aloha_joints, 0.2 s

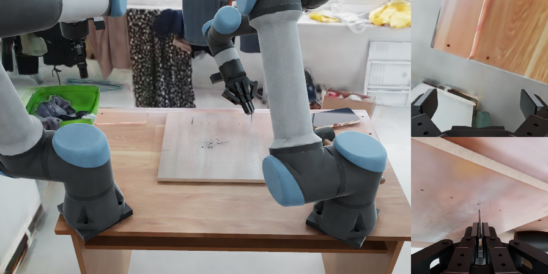R joints -219 -54 89 -76 -101 -8, 408 -88 61, -64 -41 -65, 52 -85 3, 4. L joints -139 -106 125 -109 -90 65, 367 404 211, 0 -1 -100, -94 -33 0, 85. Camera -791 -2 837, 80 3 -60, 4 -100 0
[-2.435, -1.847, 2.177, -1.902, -1.578, 1.127, 1.00, -3.822, -0.943, 1.551, -1.331, -1.766, -0.137, 0.05]

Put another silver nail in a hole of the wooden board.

[-2.435, -1.847, 2.177, -1.902, -1.578, 1.127, 1.00, -3.816, -0.936, 1.550, -1.335, -1.766, -0.132, 0.00]
